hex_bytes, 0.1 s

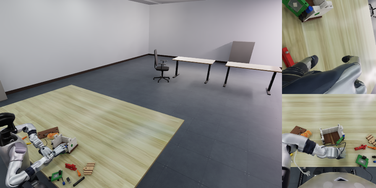R -605 893 935, 16 62 77, 54 -71 46, 40, tips -2 69 136, 0 124 134, -11 81 87, -26 81 86, -39 85 77. L -825 1050 989, -20 97 17, 84 26 -49, 0, tips 6 88 128, 3 103 129, 12 82 88, 27 82 88, 40 85 79. Camera 1109, 0 41 91, 100 0 0

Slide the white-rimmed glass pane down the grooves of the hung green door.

80080080080080080083980080080080080080080080080080080080080080080083C81880D8A688B836FFF800800800800800800800800800800800800800800800
